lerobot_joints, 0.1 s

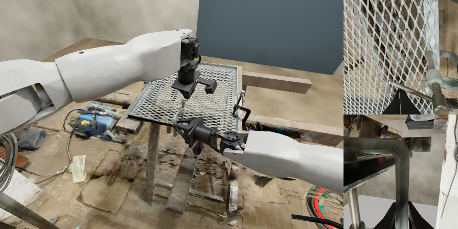R joints -61 -47 87 108 114 -1 6, 589 50 861, 55 82 -18, -83 56 0, 14. L joints 90 29 -90 -85 -1 28 80, 673 11 929, 16 -8 -98, -87 45 -18, 0. Torso joints -450. Base. Camera 155 61 1333, 72 1 -69, 1 -100 0
{"right_j1.pos": -61.3, "right_j2.pos": -47.4, "right_j3.pos": 87.4, "right_j4.pos": 107.8, "right_j5.pos": 113.5, "right_j6.pos": -1.4, "right_j7.pos": 6.2, "right_grip.pos": 16, "left_j1.pos": 89.8, "left_j2.pos": 29.2, "left_j3.pos": -89.9, "left_j4.pos": -84.6, "left_j5.pos": -1.3, "left_j6.pos": 28.2, "left_j7.pos": 79.7, "left_grip.pos": 0, "t1.pos": -450.0, "forward.pos": 0.0, "left.pos": 0.0, "turn_left.pos": 0.0}

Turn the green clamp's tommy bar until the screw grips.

{"right_j1.pos": -61.3, "right_j2.pos": -47.4, "right_j3.pos": 87.3, "right_j4.pos": 107.8, "right_j5.pos": 113.7, "right_j6.pos": -2.1, "right_j7.pos": 6.2, "right_grip.pos": 50, "left_j1.pos": 90.3, "left_j2.pos": 29.2, "left_j3.pos": -89.7, "left_j4.pos": -84.4, "left_j5.pos": -0.9, "left_j6.pos": 27.9, "left_j7.pos": 80.4, "left_grip.pos": 0, "t1.pos": -450.0, "forward.pos": 0.0, "left.pos": 0.0, "turn_left.pos": 0.0}
